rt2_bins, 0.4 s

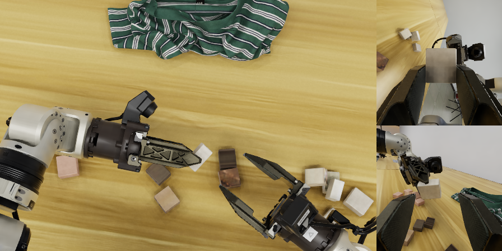R 244 -60 165, 49 87 11, 86 -50 13, 47. L 261 3 153, -2 -99 -13, -35 -11 93, 29. Camera 93 -19 774, 32 5 -95, 16 -99 0

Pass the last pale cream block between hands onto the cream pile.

0 125 134 128 125 112 129 105 125 129 135 111 146 137 255
